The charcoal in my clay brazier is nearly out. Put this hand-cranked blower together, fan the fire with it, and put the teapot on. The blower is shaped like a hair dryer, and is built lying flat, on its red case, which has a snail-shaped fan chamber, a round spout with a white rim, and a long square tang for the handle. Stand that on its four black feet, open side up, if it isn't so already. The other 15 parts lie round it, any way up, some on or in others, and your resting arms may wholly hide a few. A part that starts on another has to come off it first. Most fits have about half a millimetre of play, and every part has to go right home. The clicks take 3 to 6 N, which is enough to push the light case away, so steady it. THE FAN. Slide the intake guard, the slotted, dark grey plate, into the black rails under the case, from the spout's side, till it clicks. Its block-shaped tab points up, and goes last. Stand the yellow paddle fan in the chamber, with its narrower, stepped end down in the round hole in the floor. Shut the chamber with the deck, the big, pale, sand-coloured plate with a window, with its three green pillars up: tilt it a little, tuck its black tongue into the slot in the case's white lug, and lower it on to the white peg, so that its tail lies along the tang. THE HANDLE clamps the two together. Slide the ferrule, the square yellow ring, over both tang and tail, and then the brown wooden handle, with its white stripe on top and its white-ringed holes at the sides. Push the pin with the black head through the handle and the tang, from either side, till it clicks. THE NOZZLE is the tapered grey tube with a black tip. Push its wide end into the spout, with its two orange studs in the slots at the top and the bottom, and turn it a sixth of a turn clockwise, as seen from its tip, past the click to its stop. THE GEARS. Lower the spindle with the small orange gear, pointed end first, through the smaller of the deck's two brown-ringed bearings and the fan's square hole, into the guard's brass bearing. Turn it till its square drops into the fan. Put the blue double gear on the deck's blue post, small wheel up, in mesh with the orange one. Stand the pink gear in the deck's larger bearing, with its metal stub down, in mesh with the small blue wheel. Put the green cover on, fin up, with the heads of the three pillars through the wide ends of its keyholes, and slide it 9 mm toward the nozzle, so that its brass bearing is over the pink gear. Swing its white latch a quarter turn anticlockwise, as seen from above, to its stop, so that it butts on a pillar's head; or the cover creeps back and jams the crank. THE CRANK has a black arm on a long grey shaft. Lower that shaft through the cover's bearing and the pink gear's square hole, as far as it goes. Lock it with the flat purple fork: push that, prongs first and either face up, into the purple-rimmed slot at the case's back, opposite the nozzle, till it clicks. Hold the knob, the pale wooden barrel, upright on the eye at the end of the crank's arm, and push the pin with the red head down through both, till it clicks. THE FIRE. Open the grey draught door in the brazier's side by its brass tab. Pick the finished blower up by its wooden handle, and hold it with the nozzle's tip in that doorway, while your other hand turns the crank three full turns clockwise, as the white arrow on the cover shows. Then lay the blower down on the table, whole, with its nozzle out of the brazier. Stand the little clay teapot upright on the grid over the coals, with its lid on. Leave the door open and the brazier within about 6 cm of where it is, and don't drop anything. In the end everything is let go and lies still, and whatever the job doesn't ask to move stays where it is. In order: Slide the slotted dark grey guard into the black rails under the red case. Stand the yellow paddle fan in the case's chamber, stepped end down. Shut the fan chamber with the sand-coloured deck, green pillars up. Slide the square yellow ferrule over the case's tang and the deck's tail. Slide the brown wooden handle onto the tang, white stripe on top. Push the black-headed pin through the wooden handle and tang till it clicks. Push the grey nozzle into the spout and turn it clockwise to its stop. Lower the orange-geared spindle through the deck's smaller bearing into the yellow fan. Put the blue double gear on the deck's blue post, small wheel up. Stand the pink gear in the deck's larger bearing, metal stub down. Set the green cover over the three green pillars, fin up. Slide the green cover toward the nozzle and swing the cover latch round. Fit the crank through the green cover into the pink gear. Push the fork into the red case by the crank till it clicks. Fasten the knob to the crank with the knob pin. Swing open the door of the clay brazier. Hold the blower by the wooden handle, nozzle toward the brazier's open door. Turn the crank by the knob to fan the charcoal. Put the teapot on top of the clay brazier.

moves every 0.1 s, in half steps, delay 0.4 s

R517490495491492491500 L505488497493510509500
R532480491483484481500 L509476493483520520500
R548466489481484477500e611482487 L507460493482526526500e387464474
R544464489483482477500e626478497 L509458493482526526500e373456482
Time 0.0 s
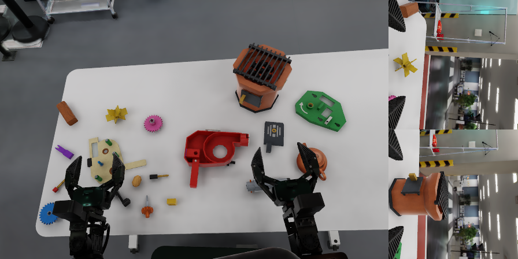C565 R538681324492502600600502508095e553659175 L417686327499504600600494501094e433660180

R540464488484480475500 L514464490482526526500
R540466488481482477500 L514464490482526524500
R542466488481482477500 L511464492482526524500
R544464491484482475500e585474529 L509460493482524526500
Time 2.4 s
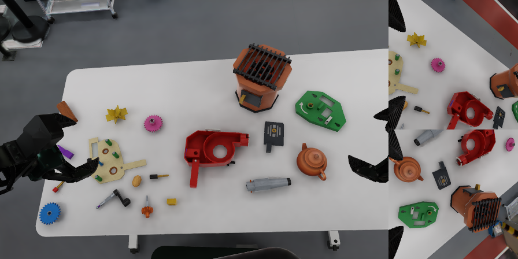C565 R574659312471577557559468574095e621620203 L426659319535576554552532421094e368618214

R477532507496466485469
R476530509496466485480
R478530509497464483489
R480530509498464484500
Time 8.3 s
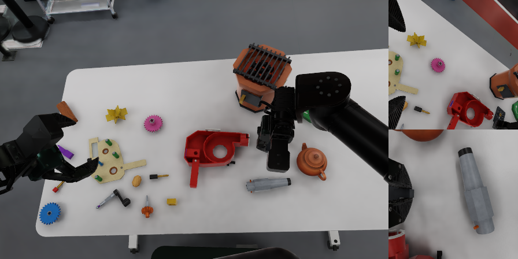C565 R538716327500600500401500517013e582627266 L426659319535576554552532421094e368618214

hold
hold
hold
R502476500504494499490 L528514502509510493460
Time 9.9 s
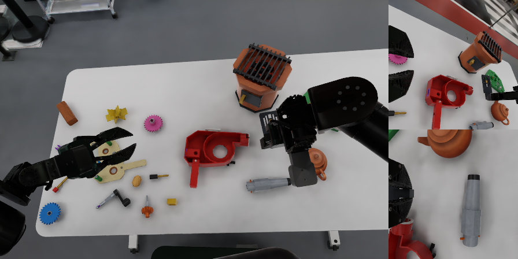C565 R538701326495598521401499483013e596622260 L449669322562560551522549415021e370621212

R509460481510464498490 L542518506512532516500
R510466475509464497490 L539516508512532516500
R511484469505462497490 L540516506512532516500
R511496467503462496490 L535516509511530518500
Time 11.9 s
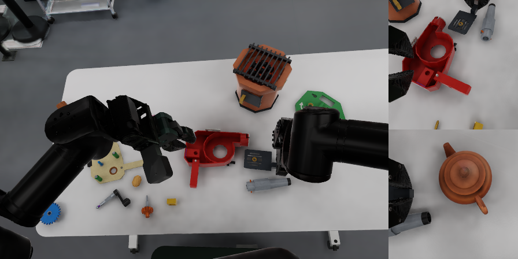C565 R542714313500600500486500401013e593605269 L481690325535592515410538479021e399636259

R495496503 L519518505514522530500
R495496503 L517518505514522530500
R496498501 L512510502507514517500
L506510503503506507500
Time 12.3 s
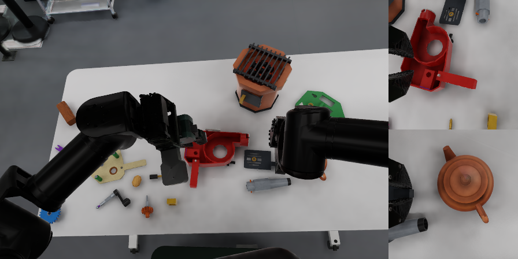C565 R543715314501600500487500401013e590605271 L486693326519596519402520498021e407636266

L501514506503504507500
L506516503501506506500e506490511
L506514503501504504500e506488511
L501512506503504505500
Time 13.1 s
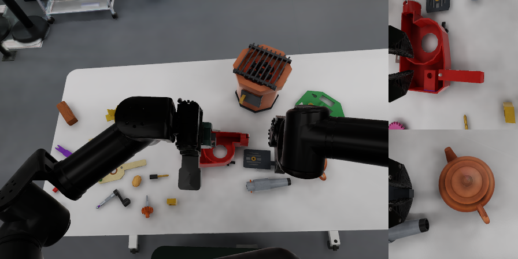C565 R542715314501600500487500401014e590605271 L488699328505597525401502511021e415634272

hold
hold
L501518504
L501532506
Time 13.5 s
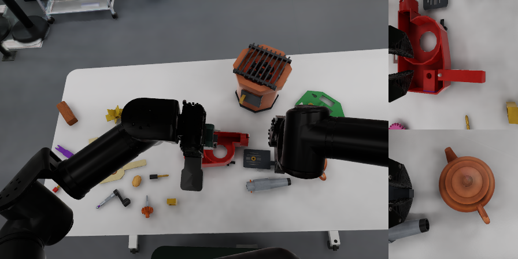C565 R542715314501600500487500401014e590605271 L489700328503597525401500512021e417634272

L501532504
L502528500
L502524502
L502522502
L502518502
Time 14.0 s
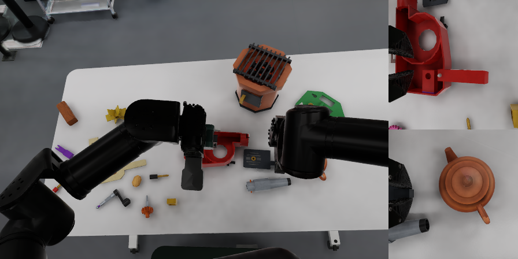C565 R542715314501600500487500401014e590605271 L489704330503597526401500512021e417634272

L502516500
L500516500
L502516500
L502514500
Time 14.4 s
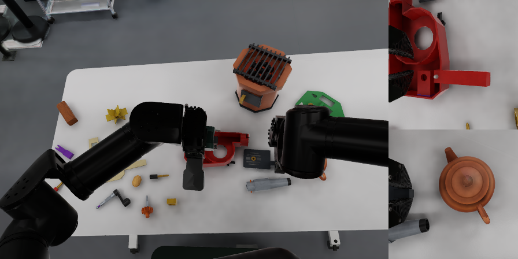C565 R542715314501600500487500401014e590605271 L489708331503597526401500512021e419635272

L502508498
L500504498
L500502498500502500479
L500502498500502500479
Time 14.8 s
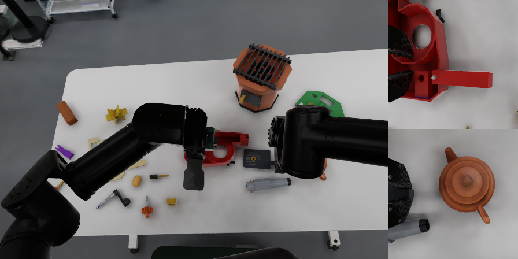C565 R542715314501600500487500401014e590605271 L489711331503597526401500512021e419636272

L500502498500500500485
hold
hold
hold
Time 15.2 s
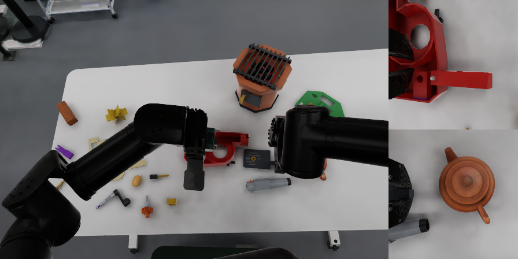C565 R542715314501600500487500401014e590605271 L489711331503597526401500513003e420636272

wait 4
R498500502500500502490
R496500501500498502490
R497500506
R500500512
R500500514
R500502514
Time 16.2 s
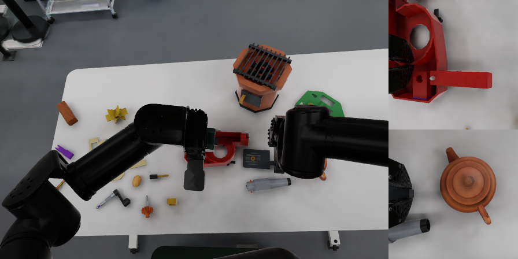C565 R542715315500600500487500401014e589605271 L490711331503597526401500513003e420636272

R500502514
R500502512
R495500507
R491500505
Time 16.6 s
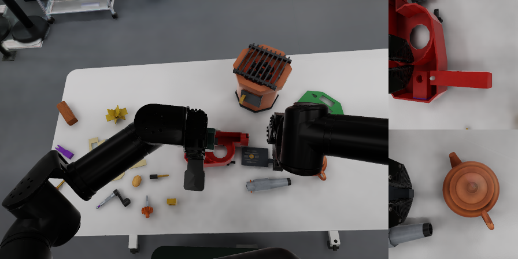C565 R541715317500600500488500401014e588605272 L490711331503597526401500513003e420636272

R491500503
R491500503
R488500502
R488500500
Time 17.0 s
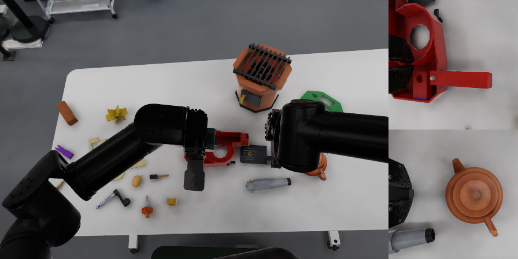C565 R540715319500600500488500401014e586605273 L490711331503597526401500513003e420636272

R488500500
R488500502
R488500502
R488500502
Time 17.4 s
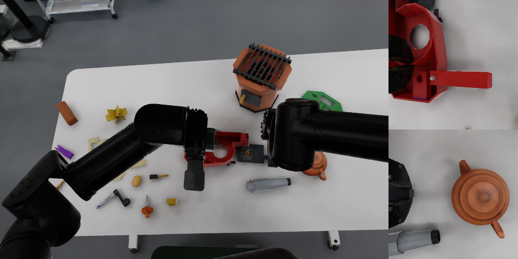C565 R537715319500600500488500401014e585605274 L490711331503597526401500513003e420636272

R488500502
R486500502
R482500501
R486502502
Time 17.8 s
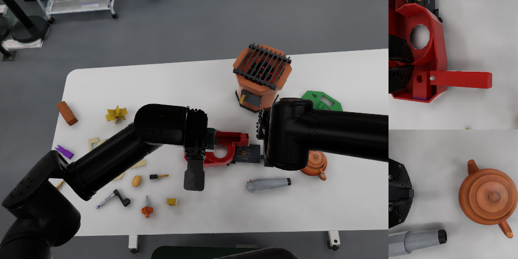C565 R535715320500600500488500401014e583606275 L490711331503597526401500513003e420636272

R490502502
R490500502
R488500502
R488500502
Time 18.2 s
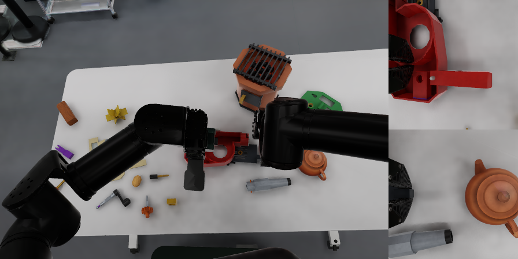C565 R532715320500600500488500401014e581606275 L490711331503597526401500513003e420636272

R494500501
hold
hold
hold
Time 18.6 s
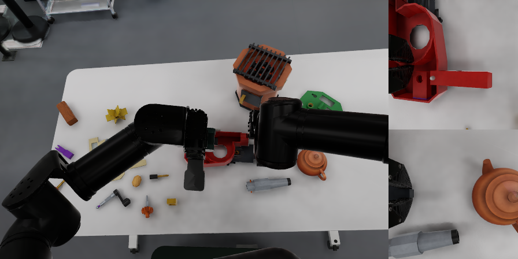C565 R530715320500600500488500401014e579607276 L490711331503597526401500513003e420636272

R494502501
R486502502
R479502503
R479500503
R481500503
R481500503
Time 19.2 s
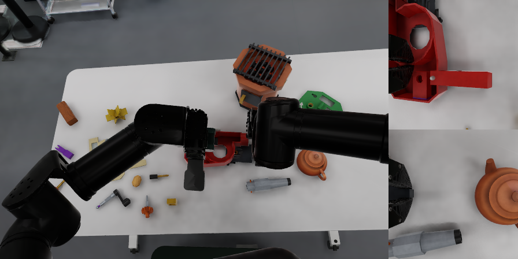C565 R528715320500600500488500401014e577607276 L490711331503597526401500513003e420636272

R475500504
R471500504
R467500503
R463498502 L505500497
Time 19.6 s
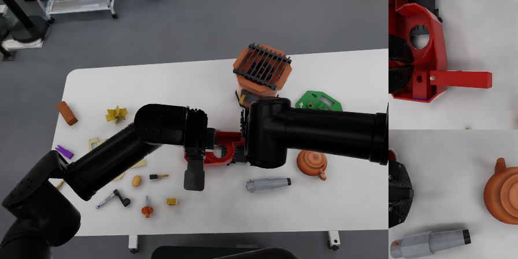C565 R526715321501600499487500401014e574608277 L489711331503597526401500513003e419636272

R500500500500500500490 L507500495
R500500500 L509502495
L509502495
L509500495
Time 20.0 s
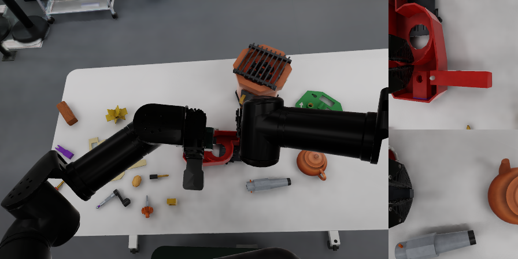C565 R524715322503600499486500401014e572608278 L488711332502596527401499512003e419636272

L509500495
R506500499 L507500495
R512500498 L507500495
R516500498 L507502495
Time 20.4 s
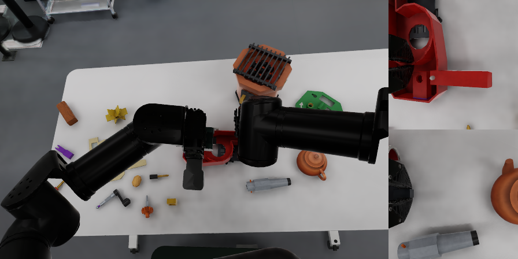C565 R524715322502600500486500401014e572608278 L488711332502596526401499512003e419636272

R514500498 L507500497
R516500498
R520502499
R522502499
R522502499
R526502500
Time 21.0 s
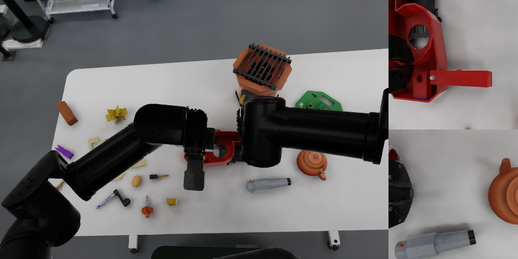C565 R525715321501600499487500401014e573608278 L489711331503597526401500513003e420636272

R528502500 L496500501
R532502501 L495500503
R526502502 L495500503
R524500502 L495500503
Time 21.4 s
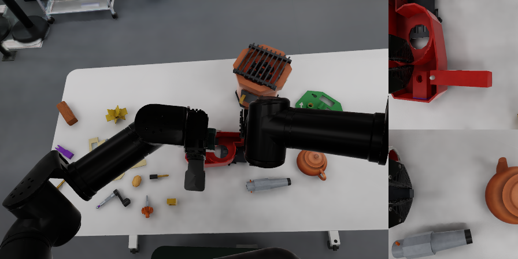C565 R526715320500600499487499401014e575608277 L490711331504597526401500513003e420636272

R524500502 L496500501
R526500500
R518500501
R516496500503500496490
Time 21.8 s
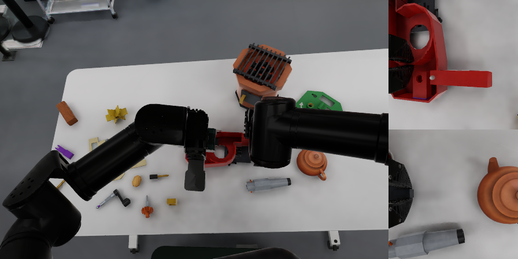C565 R529715320501600499487499401014e577607276 L490711331504597526401500513003e420636272

R516494500505500495490
R514494500505500497490
R514496500
R516498500
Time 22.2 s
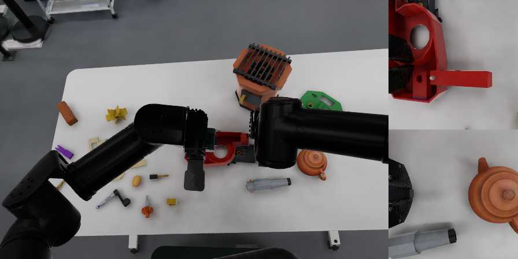C565 R532715320502600500486500401014e579607276 L490711331503597526401500513003e420636272

R520498501
R516500500
R516500500
R516500500
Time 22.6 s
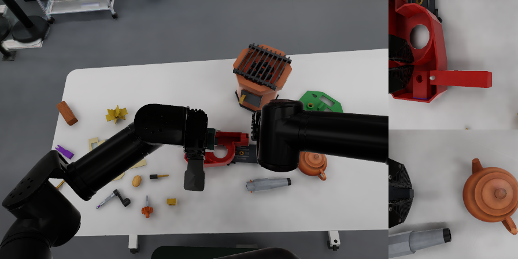C565 R535714319503600501486502401013e581606275 L490711331503597526401500513003e420636272

R518500501
R514500500
R511498494
R510498489
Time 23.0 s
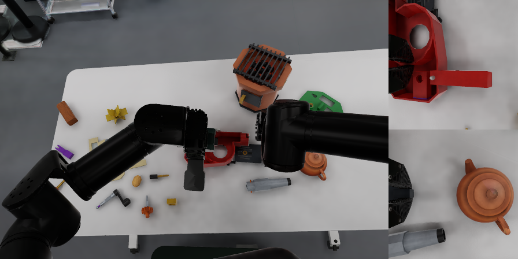C565 R537715319503600502486502401013e583606274 L490711331503597526401500513003e420636272

R510498489
R508500487
R508500485
R506498485
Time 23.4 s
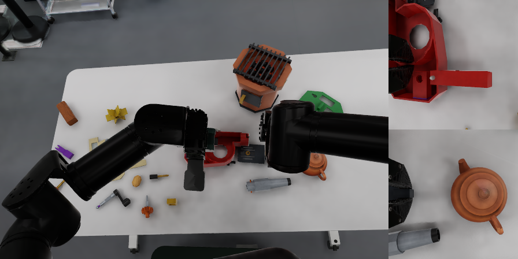C565 R539715318504600502487502401013e584606274 L490711331503597526401500513003e420636272

R504498488
R501500494
hold
hold
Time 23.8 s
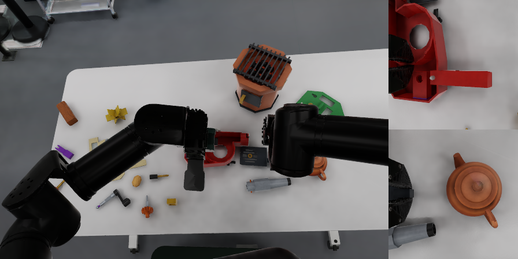C565 R540714316504600502487502401013e586606273 L490711331503597526401500513003e420636272

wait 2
R508500499498498500490
R512502498496498501490
R514502498
R511502508
R502502512
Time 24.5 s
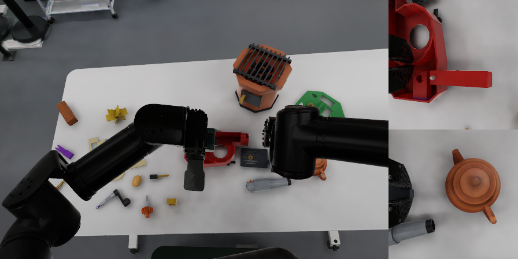C565 R540714315503600501487501401013e587606272 L490711331503597526401500513003e420636272

R498500514
R494500513
R496500516
R498500514
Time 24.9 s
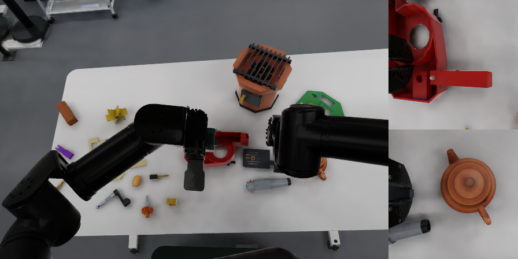C565 R542715316503600500487500401013e588605272 L490711331503597526401500513003e420636272

R495500509
R489500506
R487500504
R488500502
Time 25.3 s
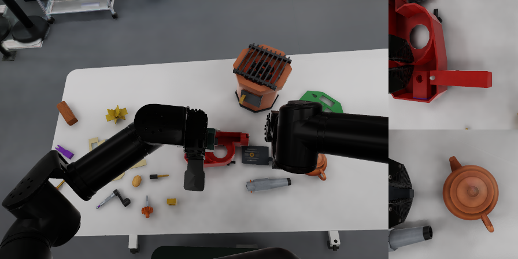C565 R541715318503600500487500401013e586605273 L490711331503597526401500513003e420636272

R486500502
R486500502
R486500502
R484500500
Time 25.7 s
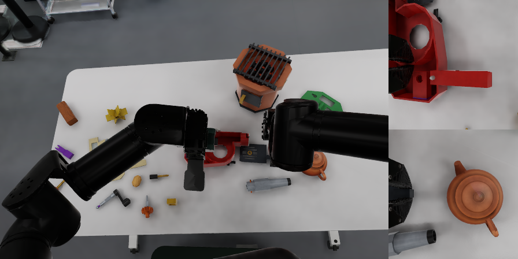C565 R540715319503600500487501401013e584605274 L490711331503597526401500513003e420636272

R484498500
R484498502
R485500504
R486500502
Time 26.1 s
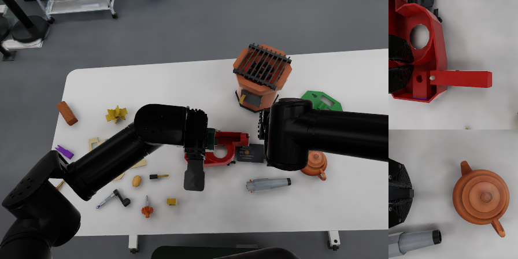C565 R537715319503600500487500401013e582606275 L490711331503597526401500513003e420636272

R486500502
R484500502
R481502503
R481500503
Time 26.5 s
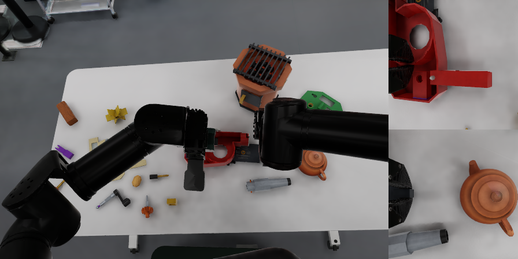C565 R535715320503600500487500401014e580606276 L490711331503597526401500513003e420636272

R483500503
R485500504
R491500503
hold
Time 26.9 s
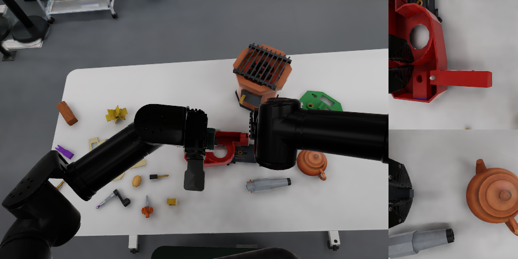C565 R532715320503600500487500401014e578607276 L489711331503597526401500513003e420636272

hold
hold
R491500503498498500490
R483500503
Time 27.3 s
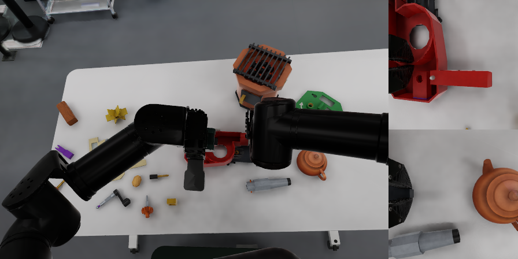C565 R530715320503600500487500401014e576607277 L489711331503597526401500513003e420636272

R485500504
R488500502
R484500502
R479500503
R479500503
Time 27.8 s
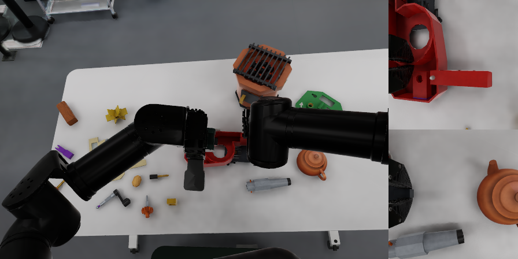C565 R528715321503600499488499401014e574607277 L489711331503597526401500513003e420636272

R477500503
R473498504
R471498504
R471498504
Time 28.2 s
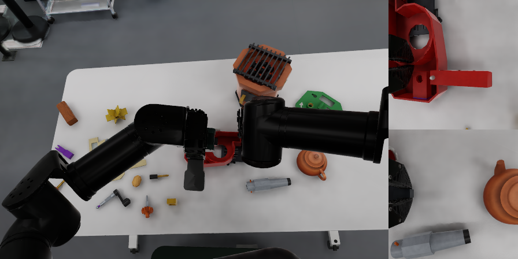C565 R526715321504600498487499401013e572608278 L489711331503597526401500513003e419636272

R471500504
R471500504
R479500503
R482498501
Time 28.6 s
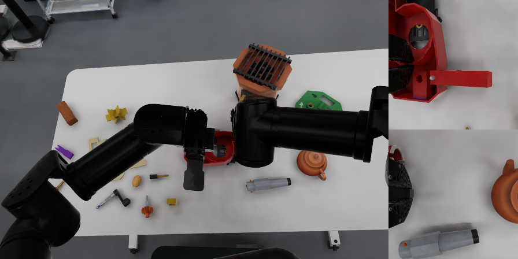C565 R522715321504600499487499401014e568608279 L489711331503597526401500512003e419636272

R480498501
R477498503
R479498503
R482498501
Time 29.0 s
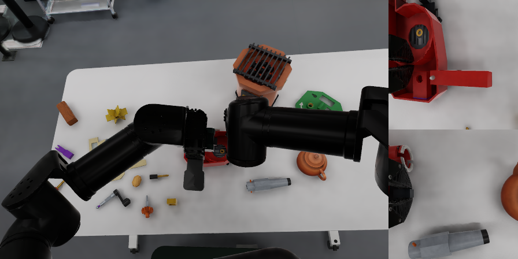C565 R519715322504600499487499401013e565609279 L489711331503597526401499512003e419636272

R478498501
R478498501
R480498501
R482498501
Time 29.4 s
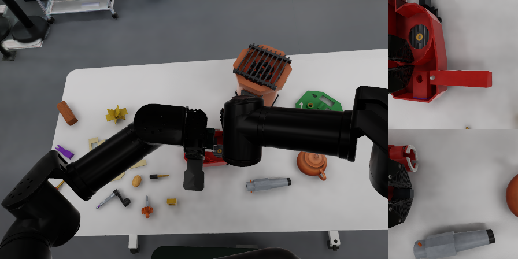C565 R517715322505600498487499401014e564609280 L489711331503597526401499512003e419636272

R482498501
R482498499
R480498499
R482498501
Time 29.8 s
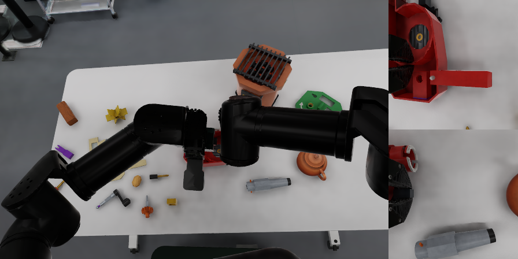C565 R517715322505600498486499401014e563609280 L489711332503597526401499512003e419636272

R482498501
R496498499
R510500498
R509500497500498502514 L502500498500500500514
R506500499500500500508 L502500498500500500508
R502500498500500500506 L500500500500500500505
L501496504
L501496504
L499498504
